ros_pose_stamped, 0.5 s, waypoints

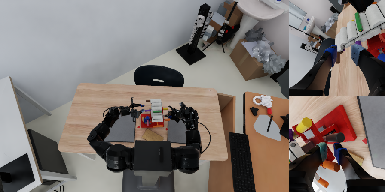R 338 -131 124, 20 60 -77, -43 -65 -62, 8. L 351 53 215, 31 -92 -25, -70 -4 -71, 23. Camera -111 17 1246, 47 2 -88, 2 -100 -2
right_pose: {position: {x: 0.3378, y: -0.1315, z: 0.1241}, orientation: {x: -0.909, y: 0.242, z: -0.022, w: 0.338}}
right_gripper: {position: 0.0080}
left_pose: {position: {x: 0.3510, y: 0.0534, z: 0.2146}, orientation: {x: 0.401, y: -0.680, z: 0.600, w: 0.129}}
left_gripper: {position: 0.0231}

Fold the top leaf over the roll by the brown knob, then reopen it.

right_pose: {position: {x: 0.3380, y: -0.1377, z: 0.0810}, orientation: {x: -0.909, y: 0.244, z: -0.018, w: 0.338}}
right_gripper: {position: 0.0079}
left_pose: {position: {x: 0.3492, y: 0.0532, z: 0.2125}, orientation: {x: 0.404, y: -0.680, z: 0.597, w: 0.132}}
left_gripper: {position: 0.0235}
